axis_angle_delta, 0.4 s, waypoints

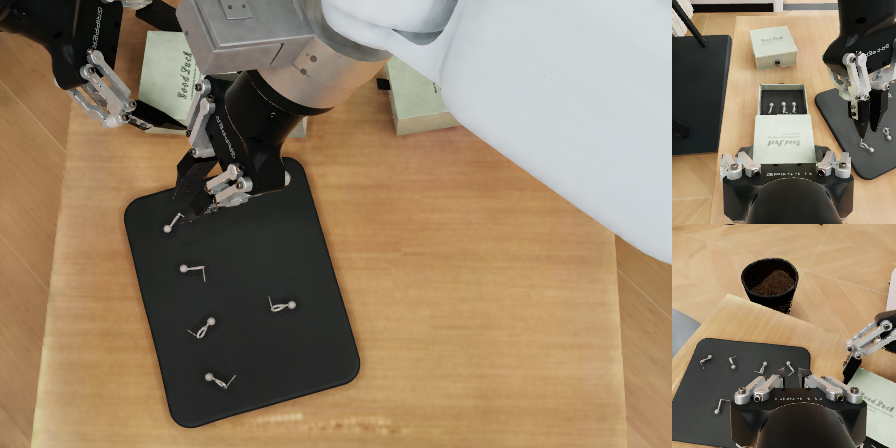R 503 154 512, -25 51 -82, 89 45 0, 19. L 614 172 491, -1 -57 -82, -100 2 0, 78. Camera 303 2 1160, 28 6 -96, 6 -100 -4

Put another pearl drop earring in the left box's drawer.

right position: -0.4 0.2 -0.2; rotation: 0.08 -0.10 0.99 1.3; gripper: 1.9
left position: 0.0 0.0 0.0; gripper: 7.1
